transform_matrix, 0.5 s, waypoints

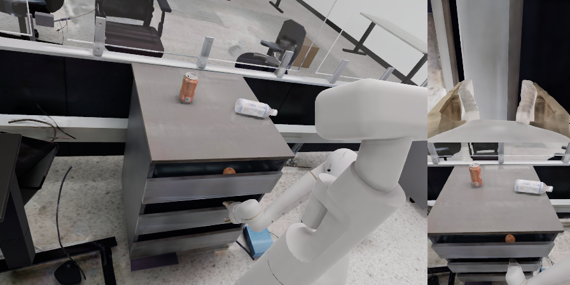R 431 -101 -389, 60 0 -80, 80 0 60, 62. Camera -208 510 700, 65 -41 -64, -29 -91 29
matrix: -0.001 0.800 0.600 0.431 1.000 -0.002 0.004 -0.101 0.004 0.600 -0.800 -0.389; gripper: 0.062

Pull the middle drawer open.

matrix: -0.004 0.801 0.599 0.420 1.000 0.003 0.003 -0.100 0.000 0.599 -0.801 -0.392
